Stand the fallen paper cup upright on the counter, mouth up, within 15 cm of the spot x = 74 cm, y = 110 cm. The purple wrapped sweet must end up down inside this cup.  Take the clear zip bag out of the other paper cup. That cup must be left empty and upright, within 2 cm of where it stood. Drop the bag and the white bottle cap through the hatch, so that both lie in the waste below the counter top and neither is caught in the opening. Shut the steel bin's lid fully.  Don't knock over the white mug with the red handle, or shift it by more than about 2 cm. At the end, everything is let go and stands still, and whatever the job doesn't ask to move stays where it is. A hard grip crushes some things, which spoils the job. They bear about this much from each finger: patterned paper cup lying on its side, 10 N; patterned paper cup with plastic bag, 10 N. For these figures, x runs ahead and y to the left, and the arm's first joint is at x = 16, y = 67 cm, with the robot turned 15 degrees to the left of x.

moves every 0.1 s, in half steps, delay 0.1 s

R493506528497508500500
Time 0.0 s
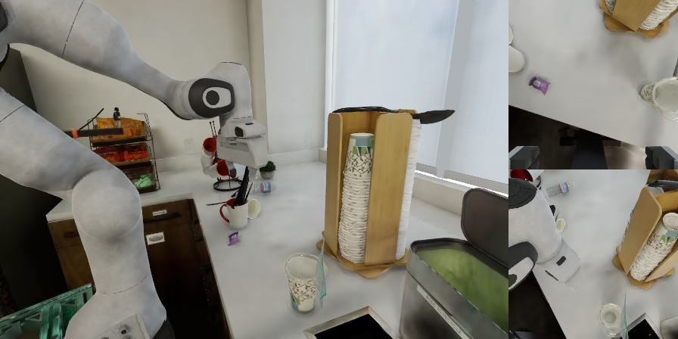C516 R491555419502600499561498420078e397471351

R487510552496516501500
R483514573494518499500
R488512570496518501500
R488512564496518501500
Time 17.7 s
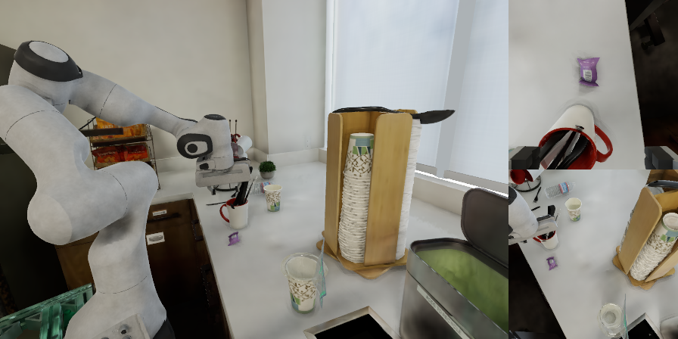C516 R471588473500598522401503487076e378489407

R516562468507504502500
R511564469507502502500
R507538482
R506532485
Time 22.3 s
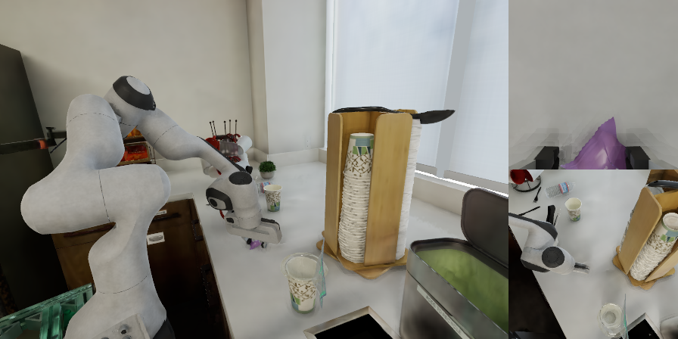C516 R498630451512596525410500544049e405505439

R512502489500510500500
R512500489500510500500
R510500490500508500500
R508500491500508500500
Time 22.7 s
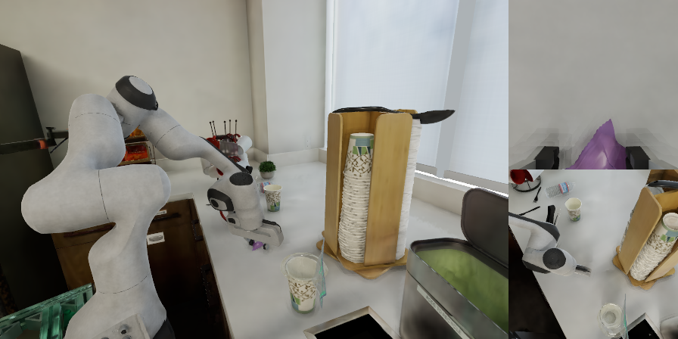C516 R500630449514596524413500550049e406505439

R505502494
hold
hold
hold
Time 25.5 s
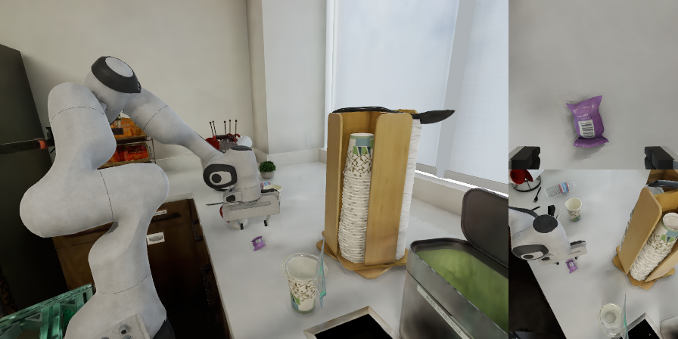C516 R496613453509600502401509490077e401493429

R500500497492414499500e543464480
R502498496492412499500
R499500496493410500500
R499502496492410499500
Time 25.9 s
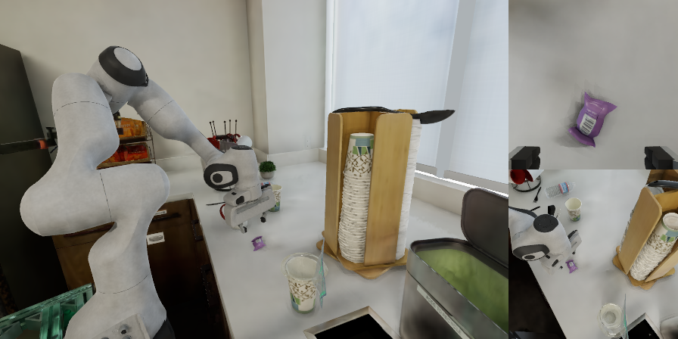C516 R496613453508600502428508431077e408487426

R499502496493414498500
R501500494493416498500e545472476
R499502496492424499500e543474477
R500500497493434500500
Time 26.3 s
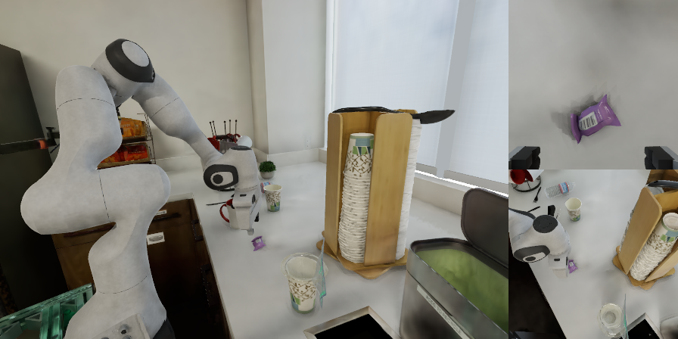C516 R496613453509600502485504401077e414483423

R500502497494448499500
R498502497497458500500
R498502497497478500500
R499502496
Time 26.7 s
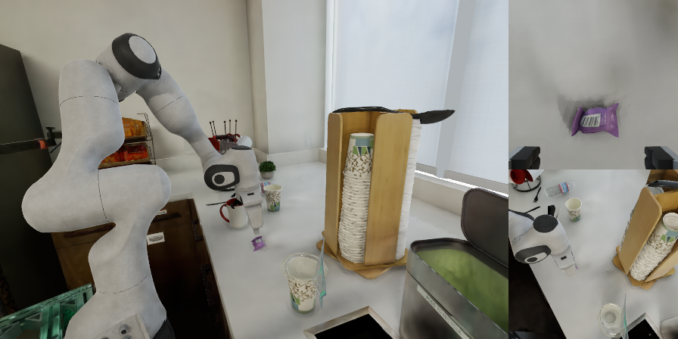C516 R496613453509600503521501402077e419481420

hold
hold
hold
hold
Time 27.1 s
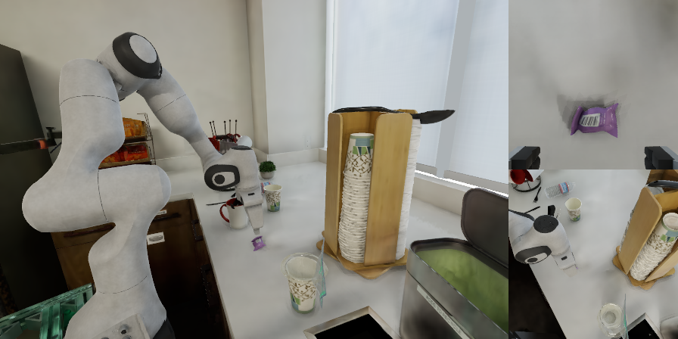C516 R496613453508600502522501402077e420480420

hold
hold
hold
hold
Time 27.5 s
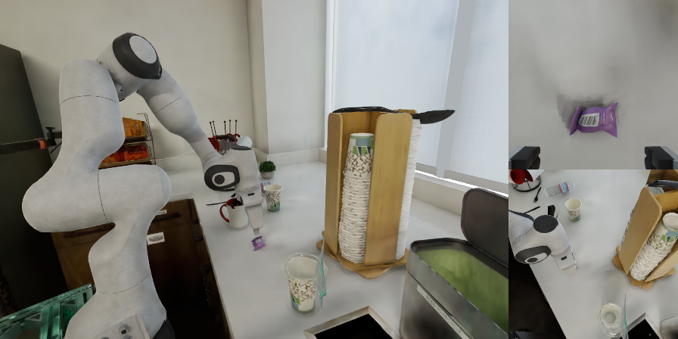C516 R496613453508600502522500402077e420481421

R504522499500504500500
R508546501500510500500
R512558503500510500500
R511548504
R506532505503504500500
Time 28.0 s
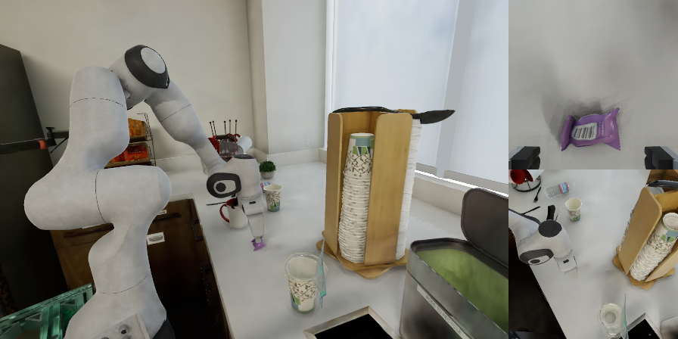C516 R498622453508600500516499401077e422486427

R503516500
R503516500
R501516504
R503520500
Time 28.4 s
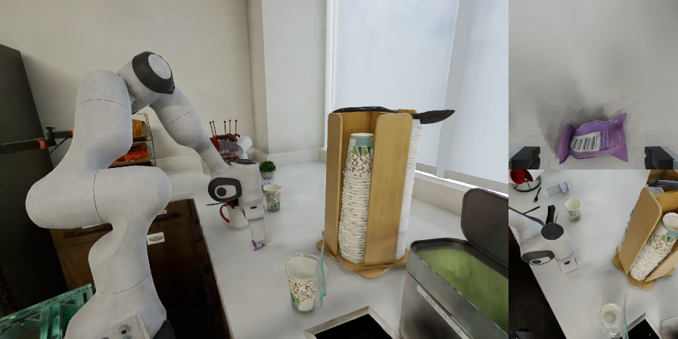C516 R498625453508600501515500401077e424490430

R503518500
R501516502
R501516502
R503516500
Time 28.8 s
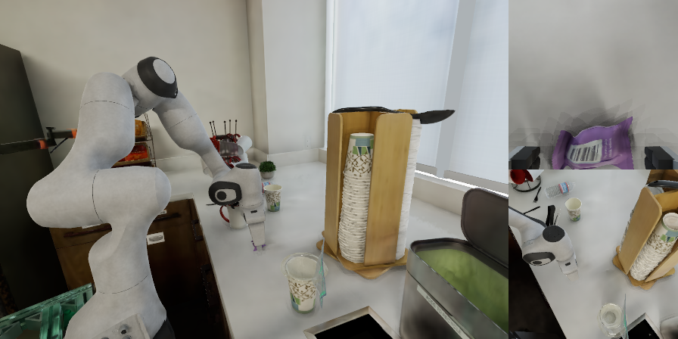C516 R498629453508600501515500401077e425492432

R503510500
R503502500502500499495
R501500502502500499495
R500500500502500499495
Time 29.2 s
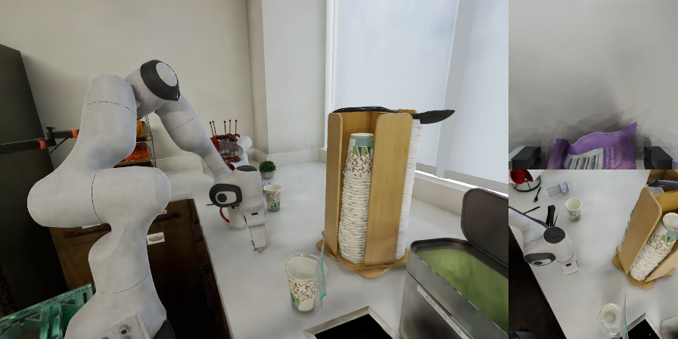C516 R499631453508600501515500401071e425494434

R498500501500500500495
R500500500500500500495
R500500500500500500495e509494496
R500500500500500500495e509494496
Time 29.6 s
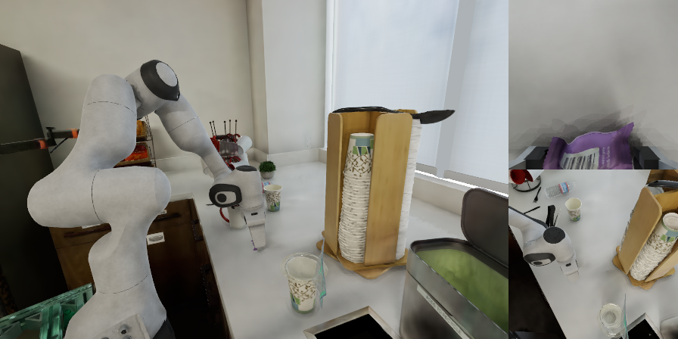C516 R499631453508600501515500401062e426493434

R500498500500500500495
R499498498500500500495
R497500500500500500495
R500500500500500500495
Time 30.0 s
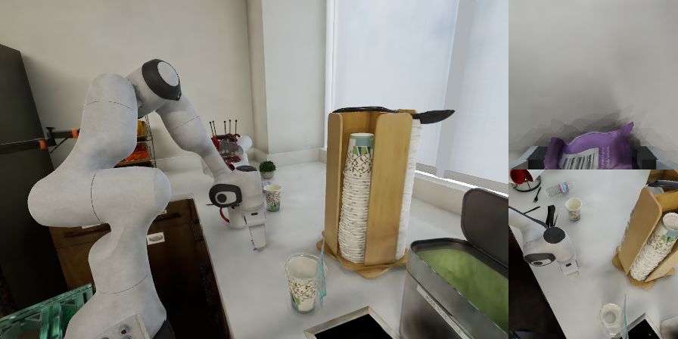C516 R499631453508600501515500401057e427493433

R500500500500500500508
hold
hold
hold
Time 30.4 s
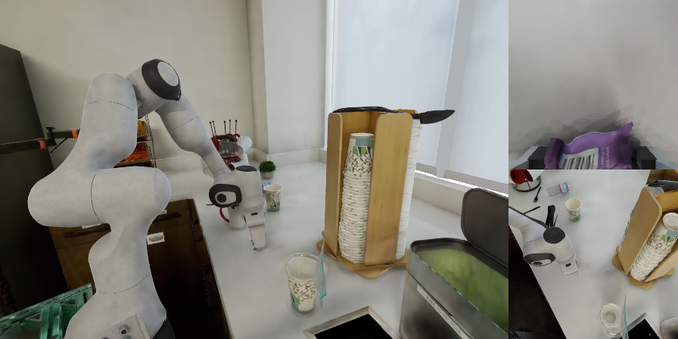C516 R499631453508600501515500401057e426492432

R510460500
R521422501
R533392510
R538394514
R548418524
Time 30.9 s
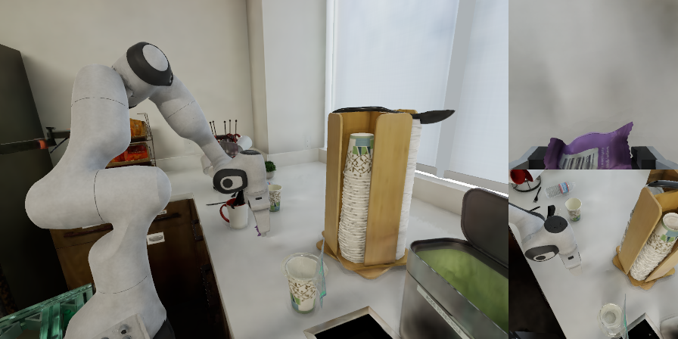C516 R504615455509600502515501401054e425484425

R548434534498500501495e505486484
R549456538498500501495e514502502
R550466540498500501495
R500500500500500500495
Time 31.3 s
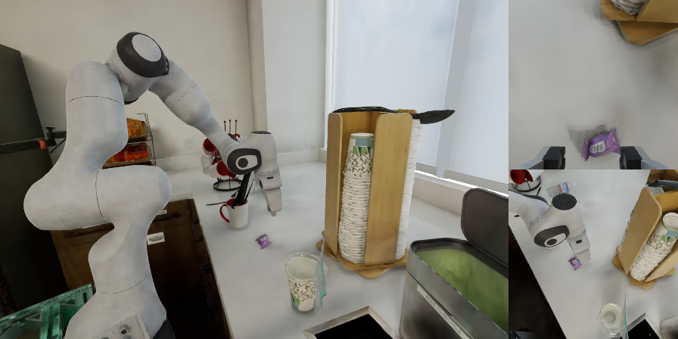C516 R515602461508600502515501401043e425481421

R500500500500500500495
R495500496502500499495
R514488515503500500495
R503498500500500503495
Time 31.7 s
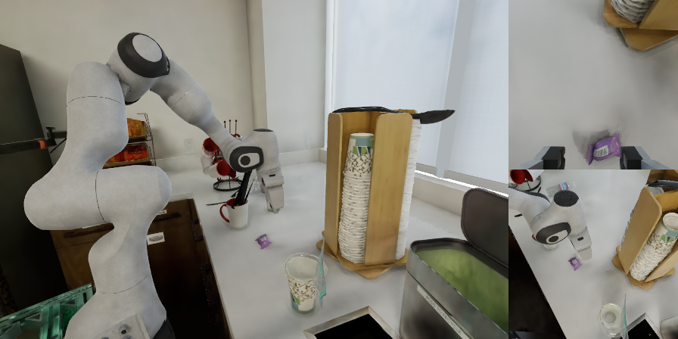C516 R516601462509600502515501401030e426481421

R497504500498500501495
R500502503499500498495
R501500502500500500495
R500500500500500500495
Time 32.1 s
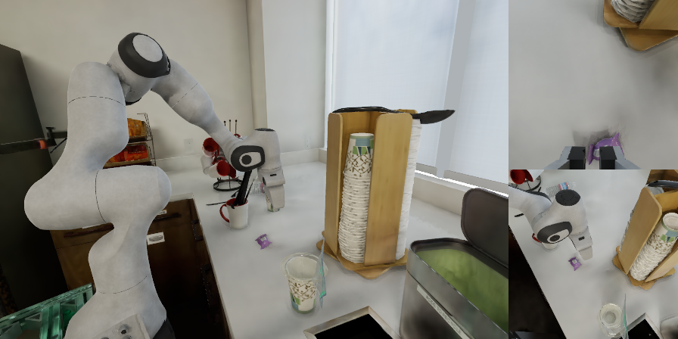C516 R516601462508600502514501401017e426481422

R498500501500500500495
R498500501500500500495
R500500500500500500495
R500500500500500500495
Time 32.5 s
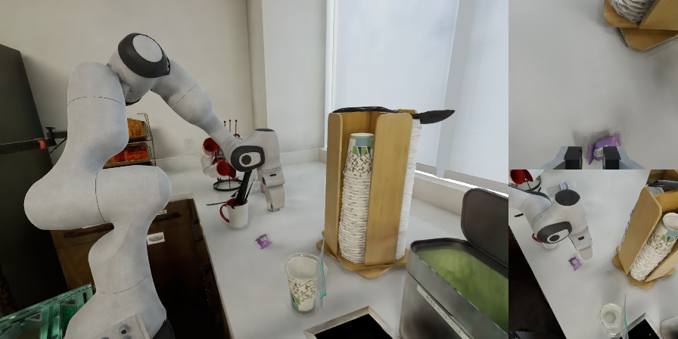C516 R516601462508600502515501401007e426482422

hold
hold
R500500500500500500495
R500500500500500500495
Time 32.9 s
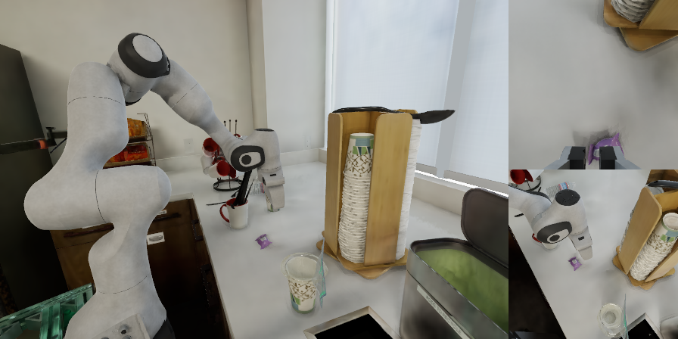C516 R516601462508600502514501401005e426482422

hold
hold
hold
R483516490500494500540
R467532483498488501540
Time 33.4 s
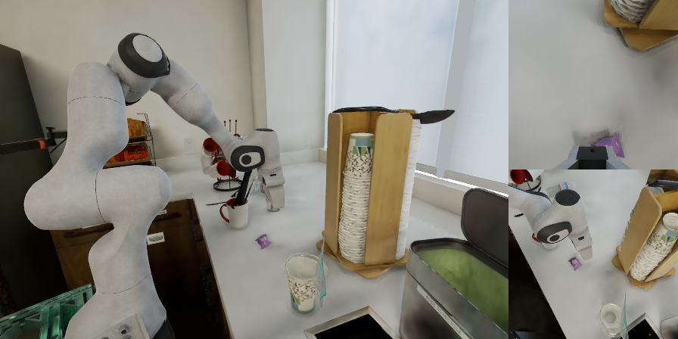C516 R515601462508600502515501401007e426482422

R459540476498488501540
R467530483500490500540
R478520487501492502530
R488510494501496502514
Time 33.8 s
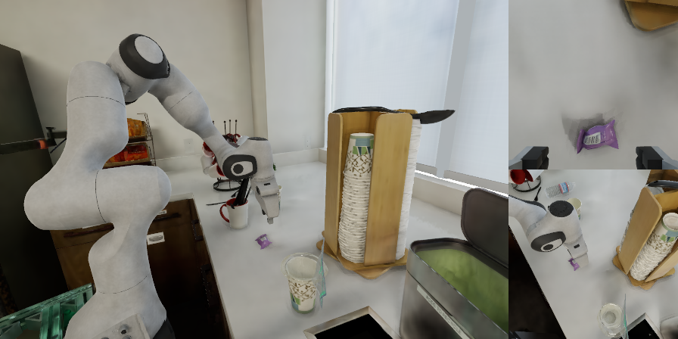C516 R508608458507600501523499403071e425482422

R491510494501496502500
R489510496
R487512492502496499500
R488510494
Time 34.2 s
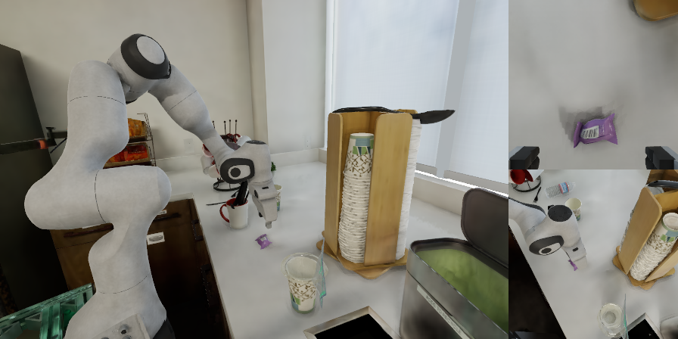C516 R506610457506600501526500403078e426481421

R489508496501496502500
R490508493
R491508494500498500500
R490506497
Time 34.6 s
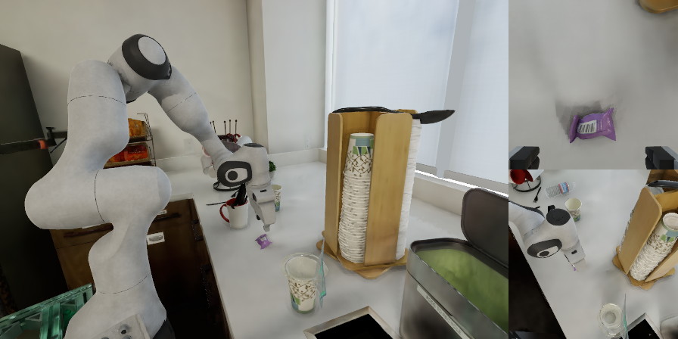C516 R504612455505600501528500404078e426481421

R496504501
hold
hold
hold
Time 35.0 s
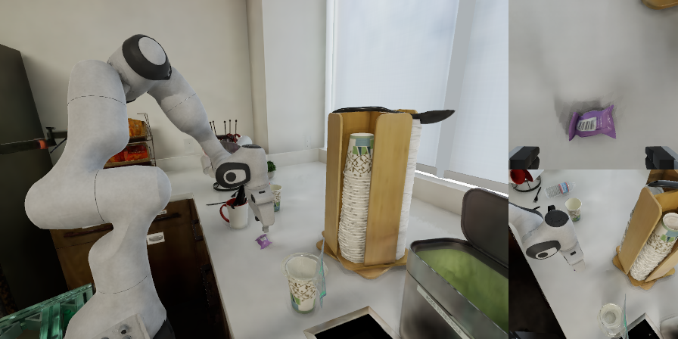C516 R503613455506600501529499404078e426482422

hold
R503522500500498500500
R506546501
R510558500
R508548504500498500500
R502532506
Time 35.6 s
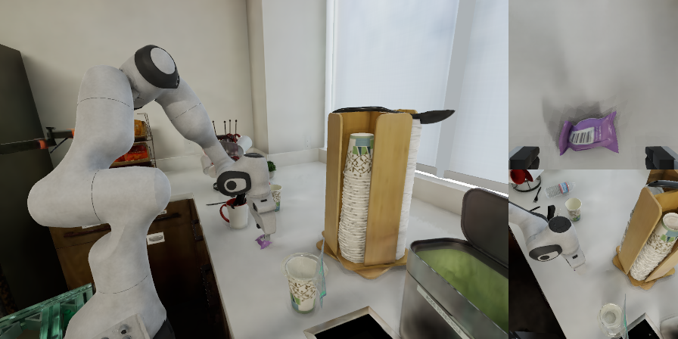C516 R504621455506600501530499405078e429486427

R501516502
R503516500
R502516503
R503520500
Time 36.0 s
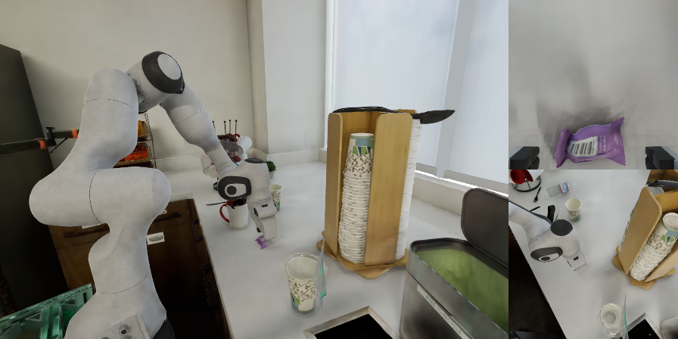C516 R504626455505600501530500405078e431489430

R503518500
R501514502
R502514503
R503514500
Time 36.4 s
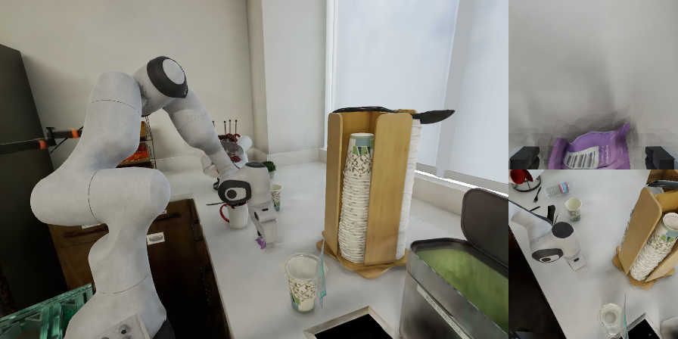C516 R504629455505600501530500405078e432492432

R501508502
R501502502502500499495
R501500502502500499495
R500500500500500500495
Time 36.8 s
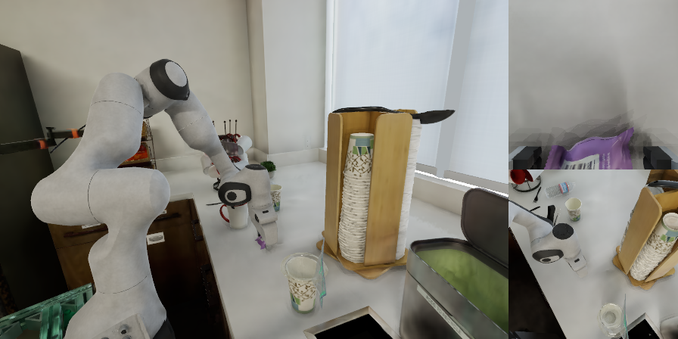C516 R505631455506600501530500405072e433493433

R500500500500500500495
R500498500500500500495
R500498500500500500495
R500498500500500500495
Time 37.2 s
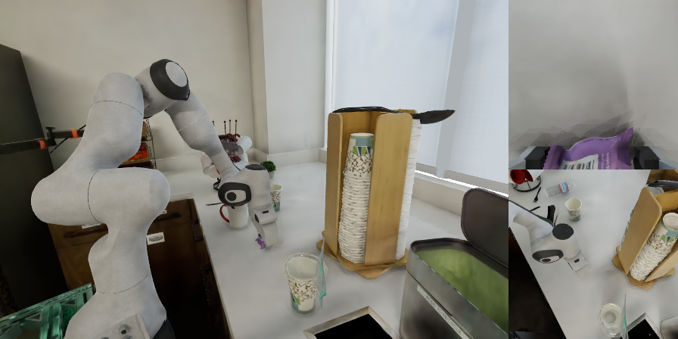C516 R505631456506600502530500405062e433493433

R500500500500500500495
R500500500500500500495
R499500498500500500495
R499500498500500500495
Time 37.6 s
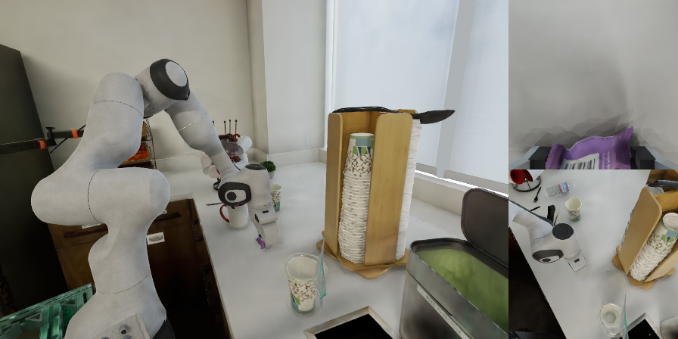C516 R505630456506600502530500405054e433493433

R499500498500500500495
R500500500500500500495
R500500500500500500495
R500500500500500500508
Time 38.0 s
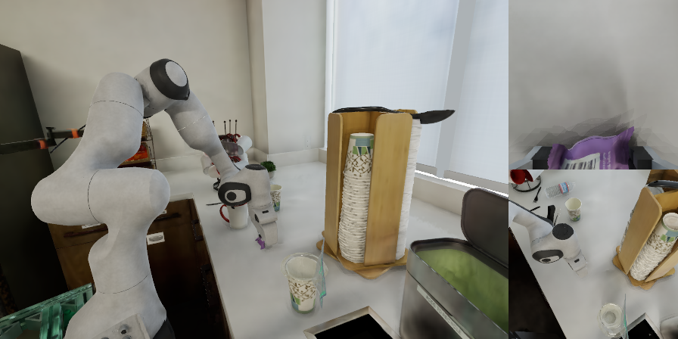C516 R505630455506600502530500405052e433492432

R513462500
R527422502
R537390512
R540390517
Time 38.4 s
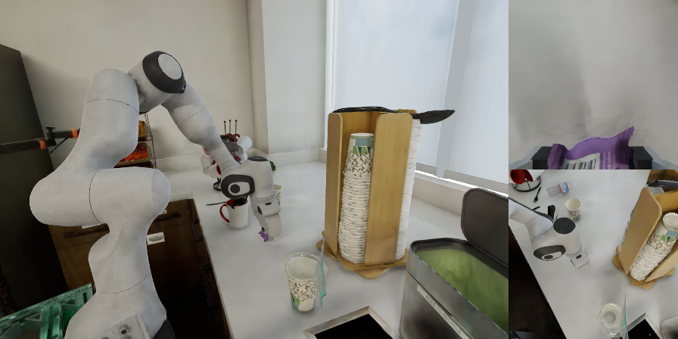C516 R509620456506600502530500405052e431488429

R547414529
R549430541
R545450549497500502500e512504503
R542462549e517510510
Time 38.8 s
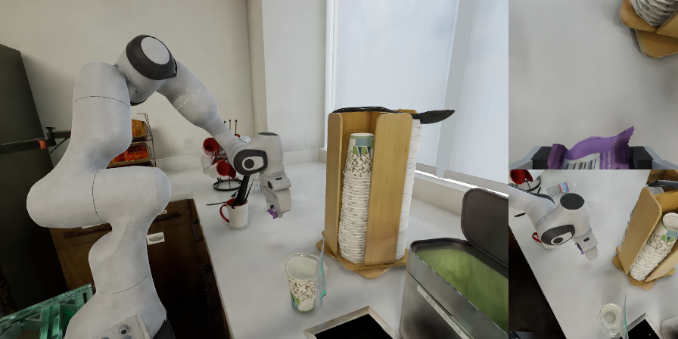C516 R518603463506600502530500405052e430483423

R535474553498502504500
R532478559
R521482567
R514484572498502501500
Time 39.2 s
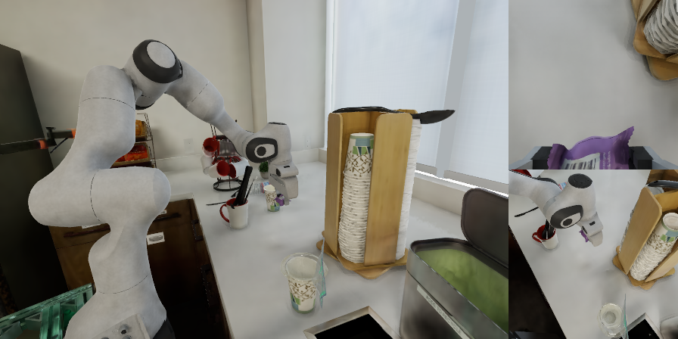C516 R525597474504600501530500405052e433486426

R504492572
R500496573498502504500
R494498572
R492496572498502504500
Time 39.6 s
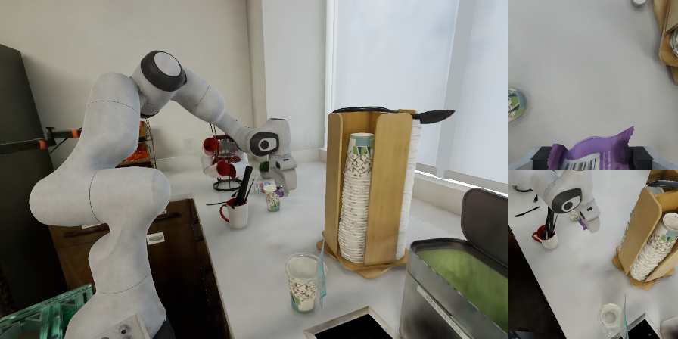C516 R525595489503600500529500404052e434491431

R490496573
R490498573e516528518
R491498574500502503500e519528518
R492498569
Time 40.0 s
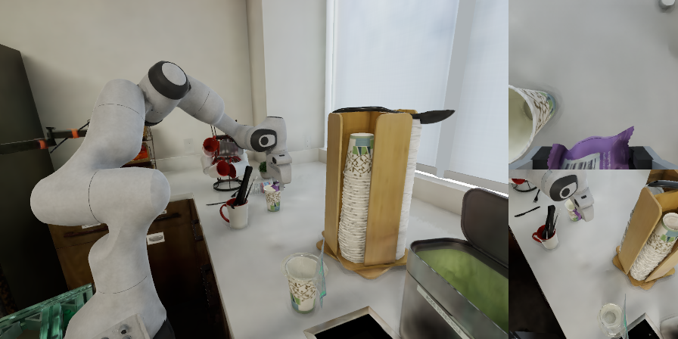C516 R522594504501600500528500404052e435497436

R492496572
R487500572
R491500544
R497506535
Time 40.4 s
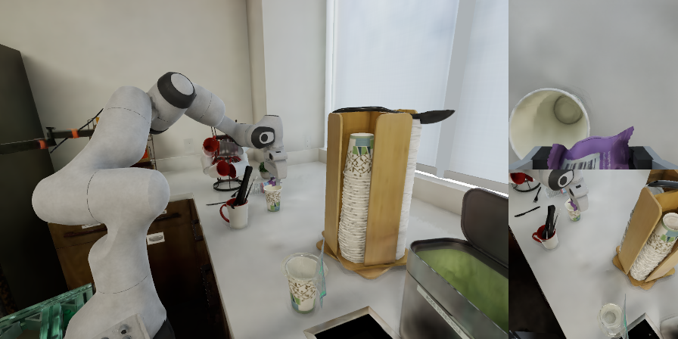C516 R520594517501600499527499404052e437503439

R495508536
R491510547
R494508532
R501512514
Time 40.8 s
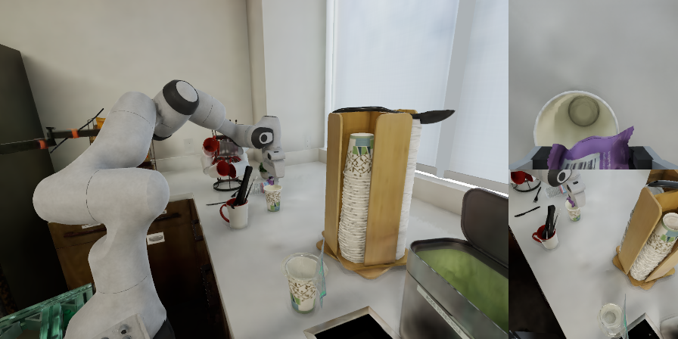C516 R519596524501600499527499404052e439508442

R500516507
R497522510
R497518512
R500514510
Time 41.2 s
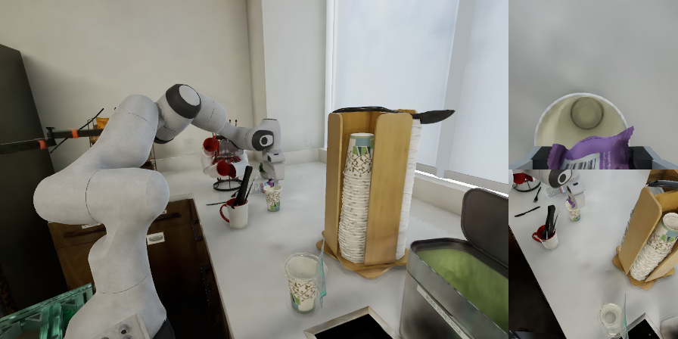C516 R518599526500600499527499404052e440511443

R499512508
R499514508
R497514510
R500508507
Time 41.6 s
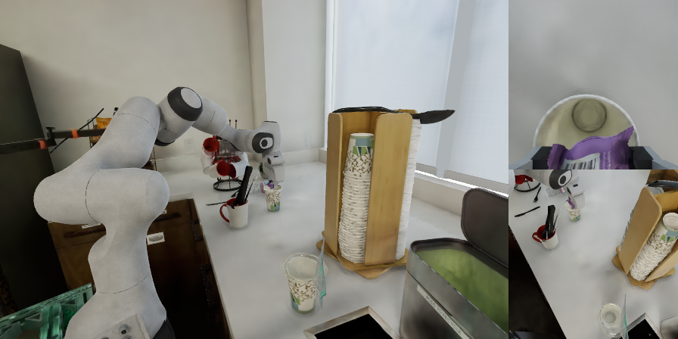C516 R518601527500600499527499404052e440513444

R501502504
hold
hold
hold
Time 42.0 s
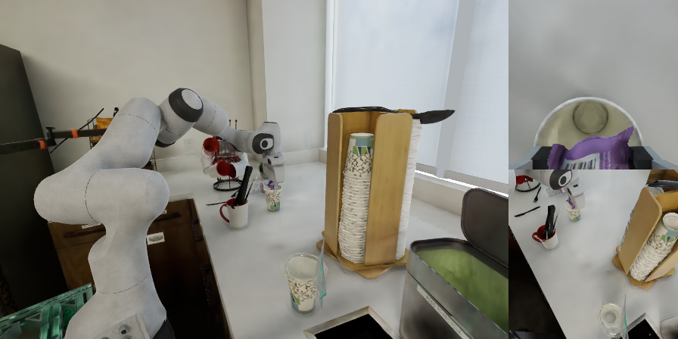C516 R519602527500600499527499404052e440513444

hold
hold
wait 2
R500500500500500500522
R500500500500500500522
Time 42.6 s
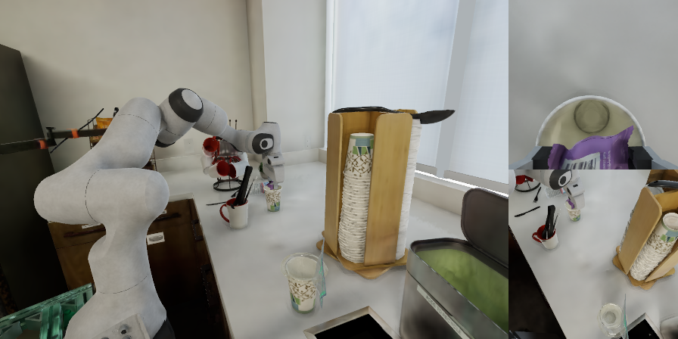C516 R518602527500600500527500404056e440514444

R500500500500500500513
hold
hold
hold
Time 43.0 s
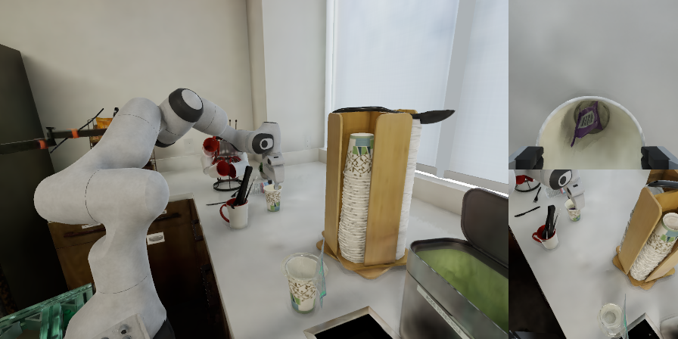C516 R518602527500600500527500404072e440514444

hold
hold
R508466494500506500500
R514430489500510500500
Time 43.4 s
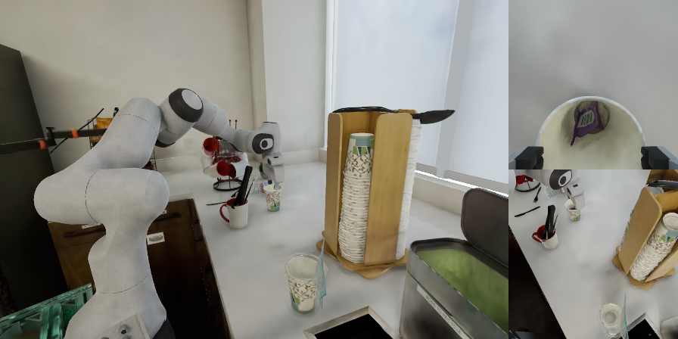C516 R519602527500600500526500404072e440513444

R526430481500516497468
R527460477499518496468
R527496479499516496481
R516498488500512497500
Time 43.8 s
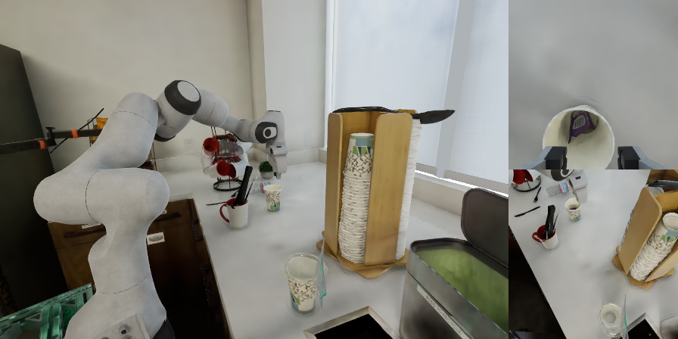C516 R524591524502600500515500401035e441509442

R516488491500510497508
R514492489500510497500
R513496488499508498500
R511496492502508499500
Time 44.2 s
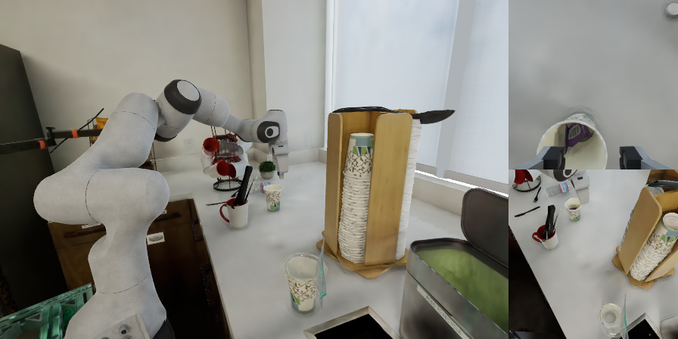C516 R527589522504600500508499400040e441508441

R511496492502508499500
R511496492502508499500
R511496492499508498500
R506496495
